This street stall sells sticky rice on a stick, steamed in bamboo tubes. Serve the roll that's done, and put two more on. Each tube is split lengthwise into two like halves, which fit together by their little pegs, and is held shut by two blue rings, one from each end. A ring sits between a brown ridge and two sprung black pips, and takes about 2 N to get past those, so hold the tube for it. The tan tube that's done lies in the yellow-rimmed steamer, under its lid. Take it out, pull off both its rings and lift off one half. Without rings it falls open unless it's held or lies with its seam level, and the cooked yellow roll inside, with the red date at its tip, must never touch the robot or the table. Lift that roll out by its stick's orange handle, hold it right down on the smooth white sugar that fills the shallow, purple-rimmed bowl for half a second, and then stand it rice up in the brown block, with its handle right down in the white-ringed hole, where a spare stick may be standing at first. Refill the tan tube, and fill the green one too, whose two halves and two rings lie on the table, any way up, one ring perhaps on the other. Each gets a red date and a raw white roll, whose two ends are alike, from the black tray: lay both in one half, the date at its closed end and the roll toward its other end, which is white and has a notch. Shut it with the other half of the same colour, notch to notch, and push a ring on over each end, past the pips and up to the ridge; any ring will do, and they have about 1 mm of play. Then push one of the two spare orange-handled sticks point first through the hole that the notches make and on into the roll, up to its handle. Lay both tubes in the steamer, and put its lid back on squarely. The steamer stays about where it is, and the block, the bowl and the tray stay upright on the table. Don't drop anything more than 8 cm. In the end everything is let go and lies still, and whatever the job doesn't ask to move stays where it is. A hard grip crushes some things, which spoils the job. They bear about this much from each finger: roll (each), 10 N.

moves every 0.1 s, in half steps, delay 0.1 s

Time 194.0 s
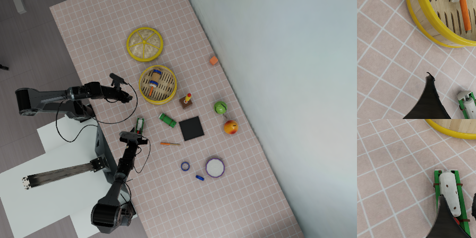C583 R447788267508563577599500490031 L436772310540591511581470449048

R504502497
R504502497
R504502497
hold
hold
hold
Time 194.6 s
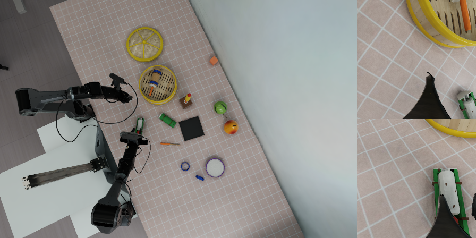C583 R447788266508563577599500489031 L436772310540591511581470449048

hold
R507488499503502499500 L505502496503506504500
R513476500507502499500 L511502492504512506500
R531450491514504494500 L528504485507526513500
R544430484521504490500 L540508480510540521500
R566410476528506485500 L556512470514558525500
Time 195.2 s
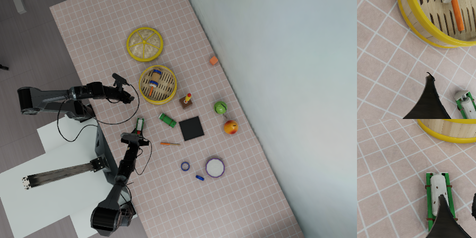C583 R452782264512559580599498487031 L440771308539592509576474440048

R581398470532508481500 L565514466518568530500
R596398457533510479507 L573518459520576531500
R603402447532510476507 L577522454522580532500
R608414439529512474510 L579526451521584529500
R609422432525512473507 L580528449521584529500
